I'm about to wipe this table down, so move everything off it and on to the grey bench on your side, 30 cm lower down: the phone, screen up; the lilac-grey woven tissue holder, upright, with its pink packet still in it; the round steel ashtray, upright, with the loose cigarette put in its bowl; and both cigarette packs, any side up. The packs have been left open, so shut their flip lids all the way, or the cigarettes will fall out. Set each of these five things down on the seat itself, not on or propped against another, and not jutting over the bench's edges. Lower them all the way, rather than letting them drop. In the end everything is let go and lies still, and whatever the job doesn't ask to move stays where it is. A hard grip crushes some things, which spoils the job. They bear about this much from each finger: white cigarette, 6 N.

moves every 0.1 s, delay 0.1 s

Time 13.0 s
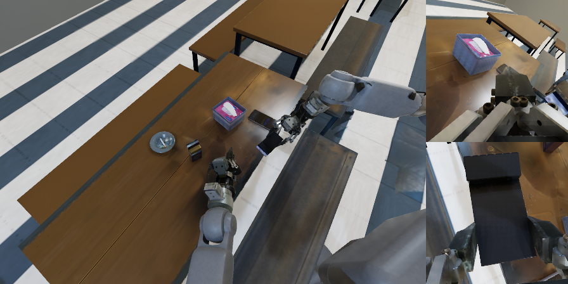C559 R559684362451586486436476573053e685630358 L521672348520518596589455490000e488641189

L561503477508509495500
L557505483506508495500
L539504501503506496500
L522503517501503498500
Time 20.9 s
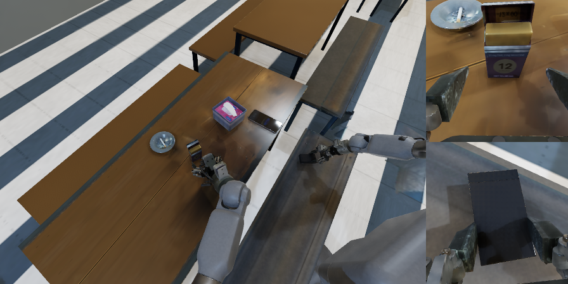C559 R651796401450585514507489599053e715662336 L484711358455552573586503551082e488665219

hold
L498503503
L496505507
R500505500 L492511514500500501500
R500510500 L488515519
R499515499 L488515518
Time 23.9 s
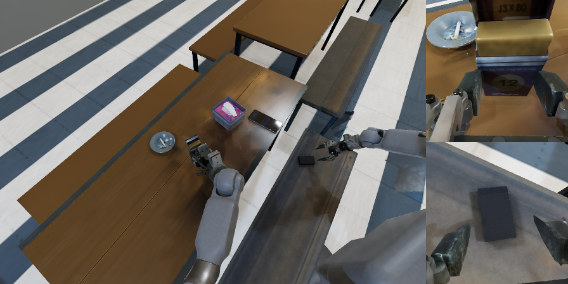C559 R656781399450585514508488599071e724651331 L479710368454552572586504552048e488667227

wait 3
R495494498500499501500 L508492498499501499490
R489488497499498501500 L516484496498502499490
R474473494499494502460 L535473495497505498490
R461460493499492503460 L549469492496507497490
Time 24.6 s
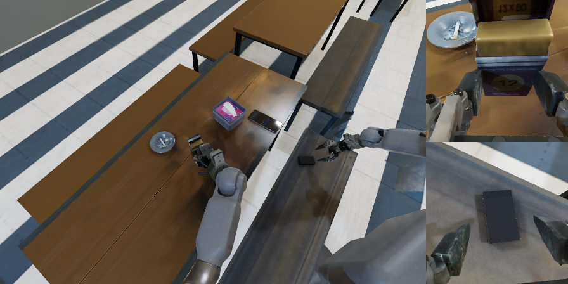C559 R654778397449585511505490599067e725650331 L483706366456554571586505550048e488666227

R453452493498491505460 L561476491497508497490
R451450492498490505460 L565487490497508498490
R452450493499490504468 L571498488496508497490e500497516
R451449492499489504482 L570500487495508496490e500495519
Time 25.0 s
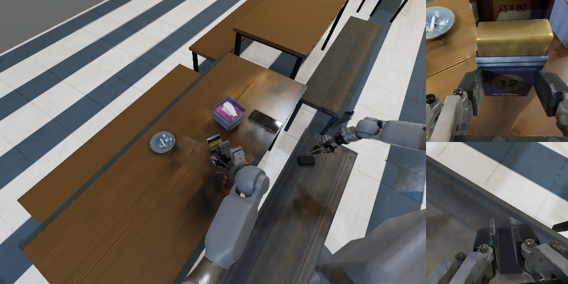C559 R637761393445583501492494600010e725647332 L505699361464560571591504542048e488665230

R450449492498489505500 L569498487495508497490
R449449492498490505500e490507508 L569498488496508497490
R450450491499490505500e488509510 L570499487496509497490
R449450490499490505500 L568499487496508497490e506493535
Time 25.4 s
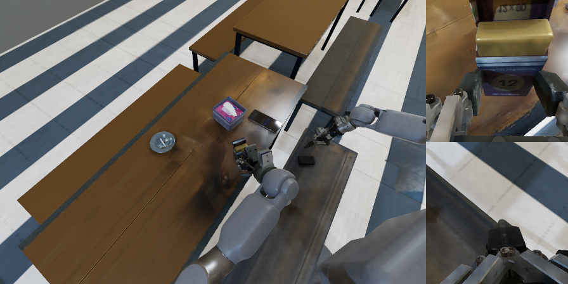C559 R619742389442581489478497598000e722647335 L532699355474567570594502533048e490665240

R450451489498490504500 L557499489497507497490e504486533
R449449491498489505500 L544498492497506499490
R450449491498489505500 L522499495498503500490
R451450493499490504500 L510499499e496481509
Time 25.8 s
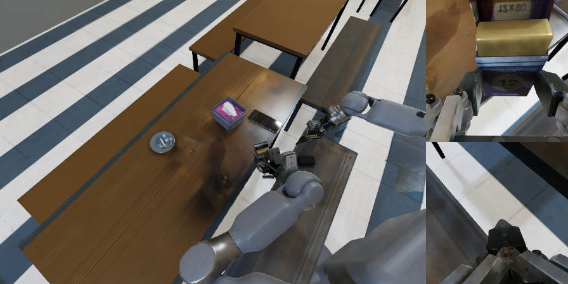C559 R601723383440577477464500593000e714649341 L552699351482571568597501525048e492663250

R451450493499491505500 Le493475504
R451450492498490505500e463503521
R453450491498490504500e459500521
R450449492498490505500 Le496482503
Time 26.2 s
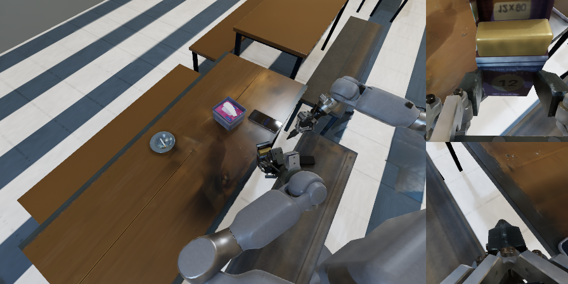C559 R583705379441573466451501587000e700649350 L553699351482571568597501524048e491657253

R451450492498490504500 Le495476504
R452450492498491504500 L498499501
R453457490498492504500
R456465489498492504500e457479512 Le496479503
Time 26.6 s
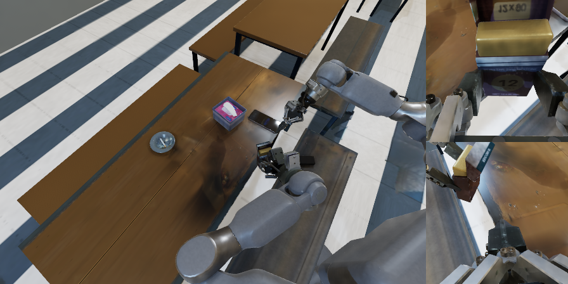C559 R564686374442568455439501579000e683647357 L554699351482571568597501524048e490652253

R467488488499495502500e473484507 Le496474503
R479509490 L497498501
R491512493
R496505495
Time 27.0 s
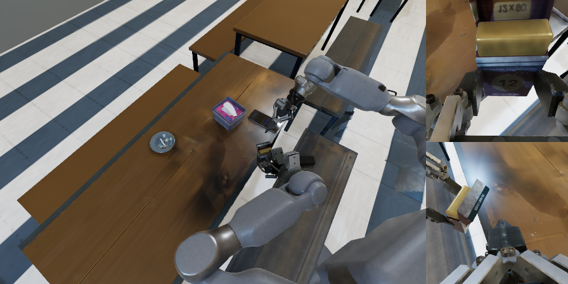C559 R553682370443566451435500576000e673642360 L554699351482571568597501524048e489648254

hold
hold
hold
hold
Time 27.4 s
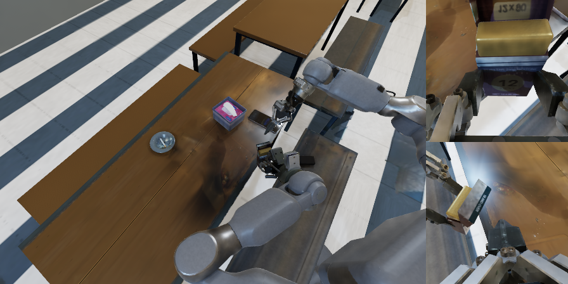C559 R552682369443566451435501576000e673643360 L554699351483571568597501524048e489647254

hold
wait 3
R499502499
R498504497
R496509492
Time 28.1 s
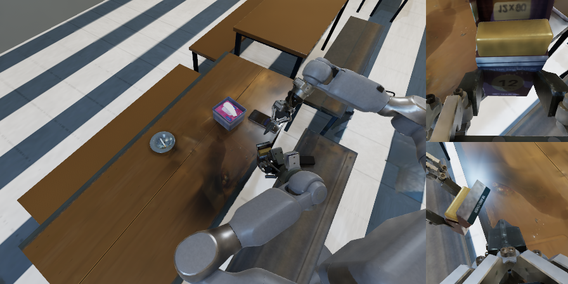C559 R552682369443566451435500576000e673643360 L554699351483571568597501524048e489646254

R494514487e502498500
R494514483e504496500
R497513483
R501503485
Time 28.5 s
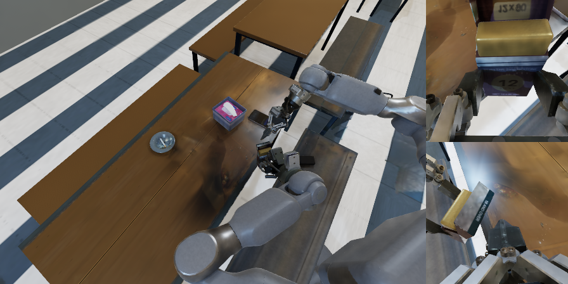C559 R549687365443566451435500576000e673643360 L554699351483571568597501524048e489646254

R503497484
R504494485
R504492485
R504493485e511491499
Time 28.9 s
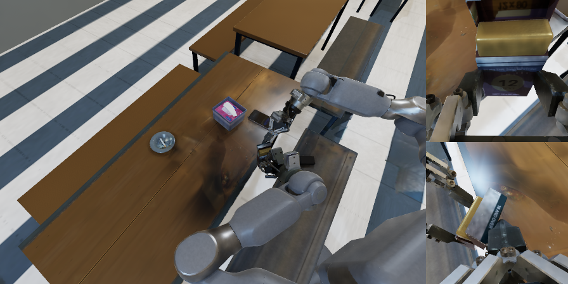C559 R549686359443566451435501576000e676642359 L554699351483571568597501524048e489646254

R504495484e511490499
R505500485
R505501485
R504503489
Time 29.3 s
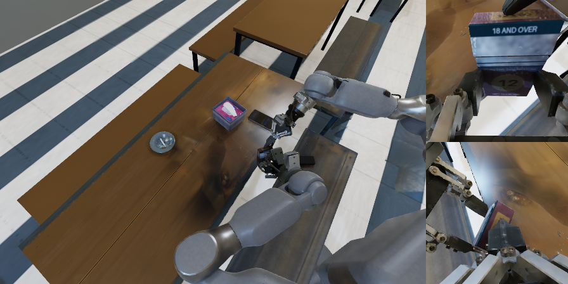C559 R550684353443566451435500576000e679640359 L554699351483571568597501524048e489646254

R503505494
R502504497
R502503498
R503498500
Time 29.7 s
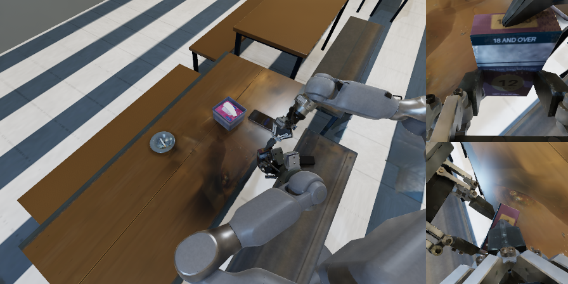C559 R551685352443566451435500576000e680640359 L554699351483571568597501524048e489646254

R504494501
R507485505e505486500
R509477510e505481500
R508479513
R506484510
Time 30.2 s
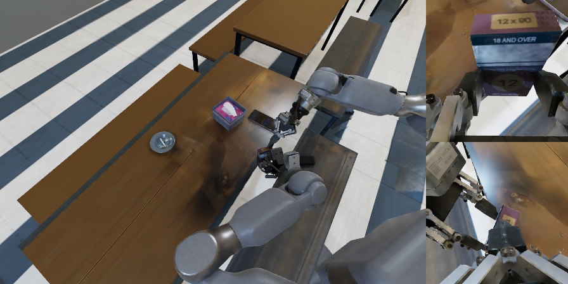C559 R553679353444566451435501576000e681636359 L554699351483571568597501524048e489646254

R503493505
R502497503
hold
hold
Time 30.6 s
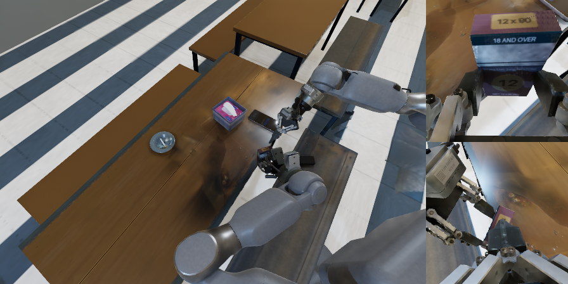C559 R554676355443566451435500576000e682634358 L554699351483571568597501524048e489647254

hold
R505500517500507500540 L508510484495497496490
R510500534500514499540 L516520468490494492490
R515500551500521499540 L524533460488493490490
R517499559500524499540 L524543459486492489490e504505508
R520500563500525499540 L524550458484492488490e504504507
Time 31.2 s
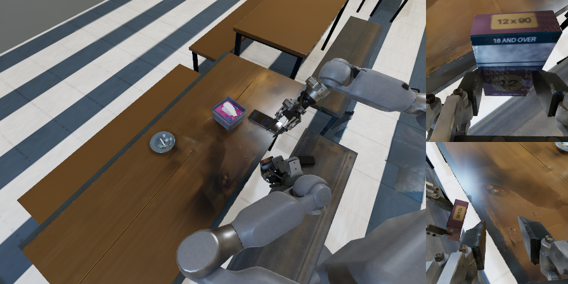C559 R558676370435567465453501588043e688635357 L559709338485582556594494534048e490650255

R519500564501525500538 L521548461485492490490
R518504562501526499524 L521549460485491489490
R518508558500526499511 L522551457484491489490
R515519548500525499500e514503494 L522550458485491488490e502512497
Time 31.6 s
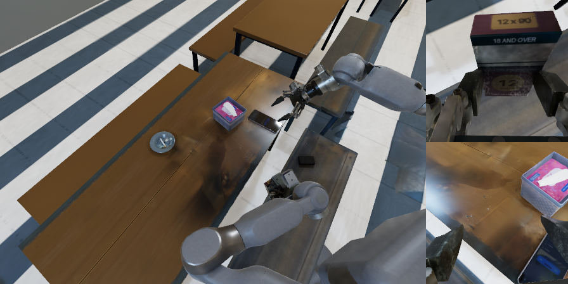C559 R565677396427568492489501599086e696635354 L568728322493593535587488548048e492655256

R514529541500525499500e513495494 L522550458485491488490e501509496
R512545529499524498500 L518549458484491490490
R511554523500524498500 L520549458484491489490
R508564514499524498500 L521550457484490489490
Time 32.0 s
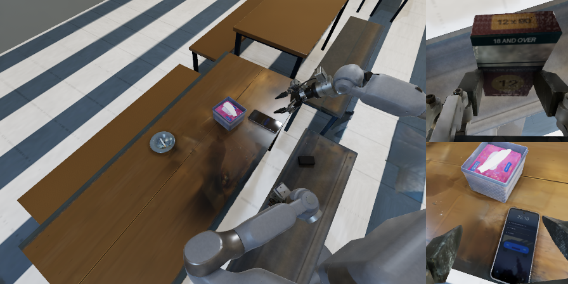C559 R570689415429568520527500596087e701637352 L577747305506599514578486562048e492661253

R505568508498524498500e495522500 L520550457484490489490
R502555503499518498500e492514502 L521550457484491488490
R500544500499512498500 L520550456484491488490
R499522499499506500500 L520550456484490489490
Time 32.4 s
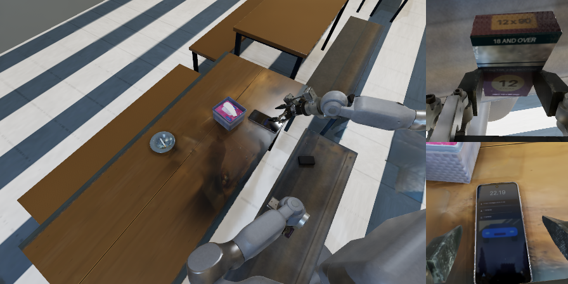C559 R573711420440570540556500583087e700644351 L585766289522597494566489574048e495673245

R498509497 L521550456484490489490e516539466
Re498489503 L520550458485491490490e521542462
Re498485503 L520550459485490490490
L513543475490493493490
